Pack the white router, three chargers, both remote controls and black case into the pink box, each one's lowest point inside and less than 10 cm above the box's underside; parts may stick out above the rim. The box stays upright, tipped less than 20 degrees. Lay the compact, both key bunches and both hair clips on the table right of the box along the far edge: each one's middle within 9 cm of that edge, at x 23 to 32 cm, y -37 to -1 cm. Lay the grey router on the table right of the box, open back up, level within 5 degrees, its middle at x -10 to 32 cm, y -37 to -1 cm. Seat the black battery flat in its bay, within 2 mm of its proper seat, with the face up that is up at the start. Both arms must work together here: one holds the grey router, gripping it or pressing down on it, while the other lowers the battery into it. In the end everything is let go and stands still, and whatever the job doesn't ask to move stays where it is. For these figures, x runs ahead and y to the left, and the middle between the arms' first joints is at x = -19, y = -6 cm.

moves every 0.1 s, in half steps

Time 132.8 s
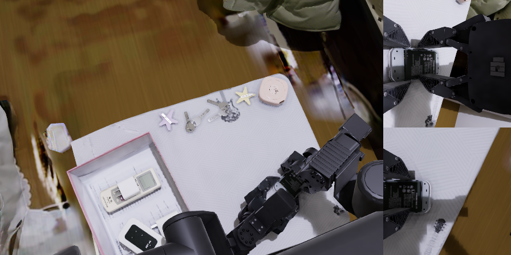C573 R565725287499600504569504428048e634624260 L558725281560561553567500425056e447650221

R500504502492500498490
hold
R499502504496500501490
hold
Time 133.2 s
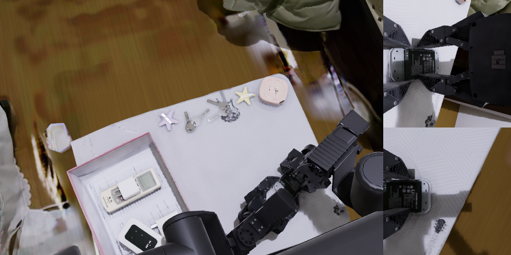C573 R565725287499600500570501428048e633624261 L558725281559561553567500425056e447650221

hold
hold
hold
R501502502500500500514
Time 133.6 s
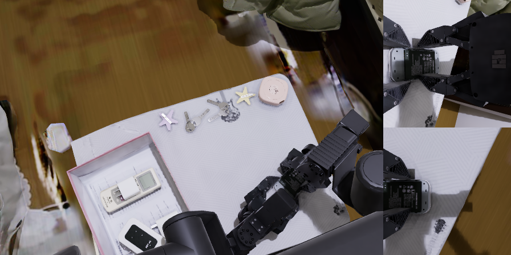C573 R564725287499600500570501428049e633624261 L558725281559561553567500425056e447650221

R501500502500500500512
R502500500500500500510
hold
R500486500
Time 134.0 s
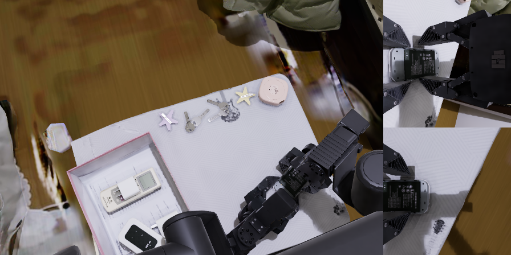C573 R565725287499600500570501428059e634623262 L558725281559561553567500425056e447650221

R500472500
R502456507 L500500498500500500518
R506446510 L500500498500500500518
R516436520 L500500500500500500515
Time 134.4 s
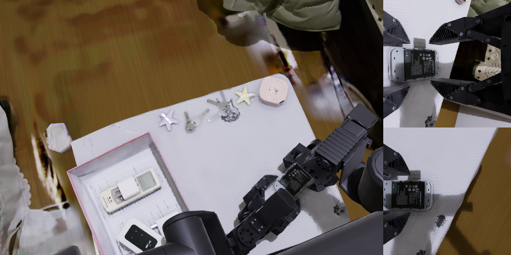C573 R566716287499600499570500428059e636619262 L558725281559561553567500425069e446650221

R523434526 L500498500500500500506
R519450525
R519450525 L497482497
R524440526 L495466495
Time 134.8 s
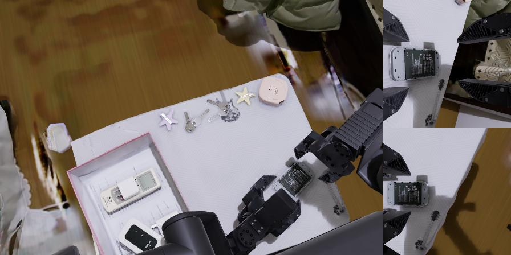C573 R570706291499600499570500428059e641610264 L557723280559561553567500426072e445650221

R525440533 L493442494
R520450527 L492426492
R511472515 L493440496
R504488509 L498464500e490498491
